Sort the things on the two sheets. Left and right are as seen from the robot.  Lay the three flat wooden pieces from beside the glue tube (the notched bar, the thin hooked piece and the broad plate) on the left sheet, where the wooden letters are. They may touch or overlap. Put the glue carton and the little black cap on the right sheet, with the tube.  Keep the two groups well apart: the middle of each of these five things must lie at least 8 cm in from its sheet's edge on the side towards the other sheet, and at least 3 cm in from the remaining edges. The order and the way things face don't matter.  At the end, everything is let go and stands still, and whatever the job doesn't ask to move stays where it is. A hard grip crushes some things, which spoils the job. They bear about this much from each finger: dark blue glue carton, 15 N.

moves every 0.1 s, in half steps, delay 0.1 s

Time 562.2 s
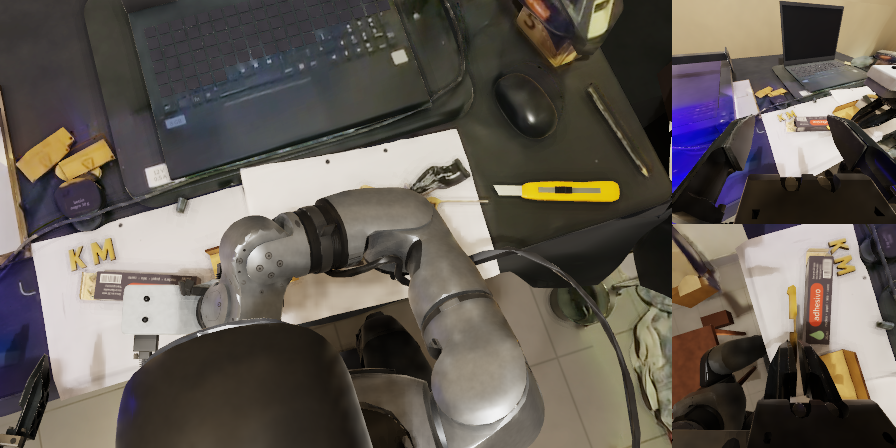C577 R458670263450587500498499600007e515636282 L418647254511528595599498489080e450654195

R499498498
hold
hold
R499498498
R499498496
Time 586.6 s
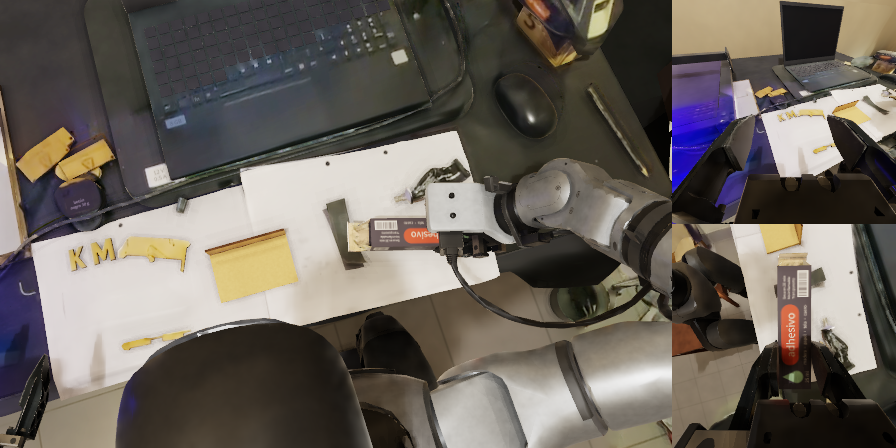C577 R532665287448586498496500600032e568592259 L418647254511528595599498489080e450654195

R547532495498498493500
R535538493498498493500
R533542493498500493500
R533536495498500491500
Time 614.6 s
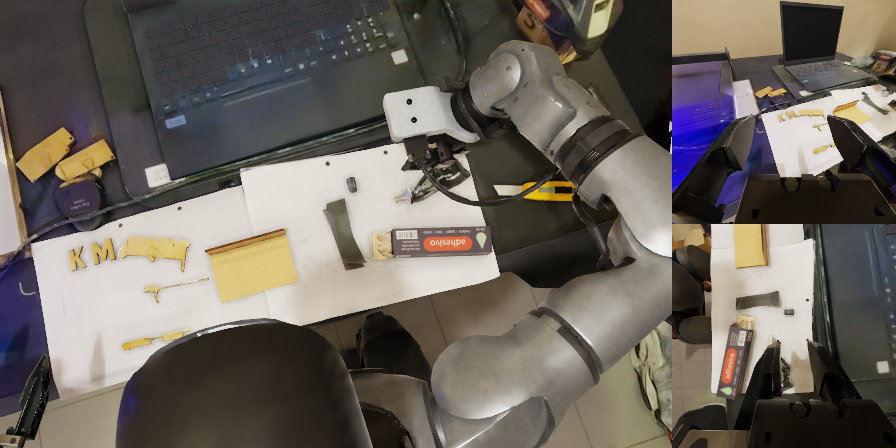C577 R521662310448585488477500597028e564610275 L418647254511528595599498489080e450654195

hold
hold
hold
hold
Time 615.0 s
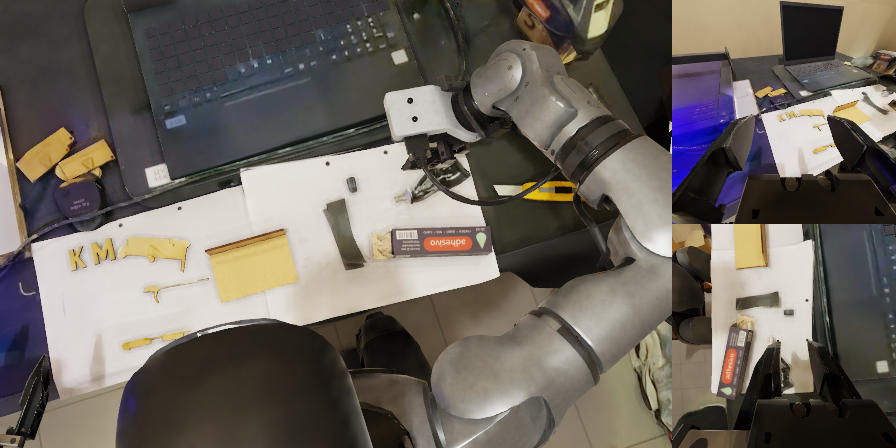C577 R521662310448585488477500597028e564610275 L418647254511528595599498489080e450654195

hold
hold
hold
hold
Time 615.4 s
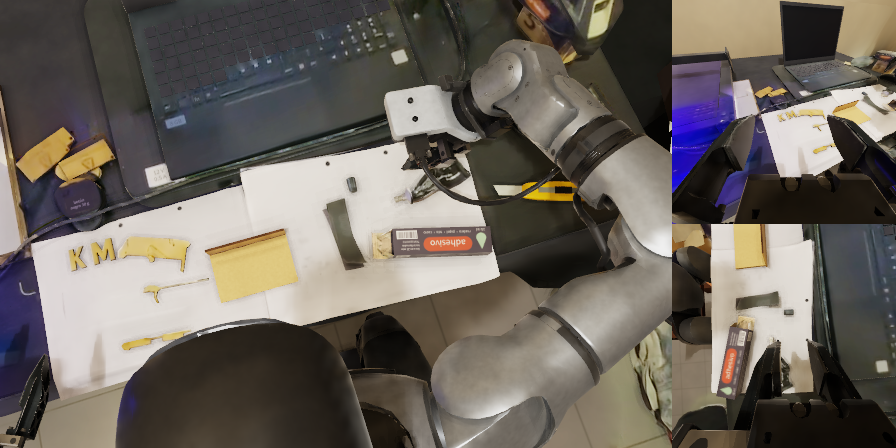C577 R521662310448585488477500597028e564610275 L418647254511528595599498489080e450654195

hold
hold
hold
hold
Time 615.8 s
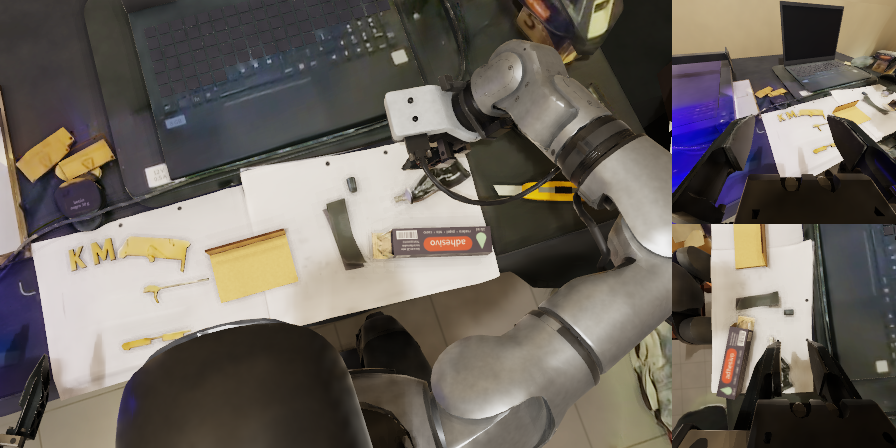C577 R521662310448585488477500597028e564610275 L418647254511528595599498489080e450654195

done
